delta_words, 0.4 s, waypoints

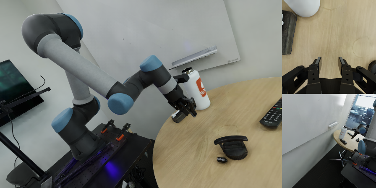R 49 356 536, 19 98 5, 59 -7 -80, 36. Camera 455, -17 31 94, 88 48 0

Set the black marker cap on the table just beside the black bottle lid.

R right 10 near 197 tipnear 4 ccw 16 tipleft 11 open 1
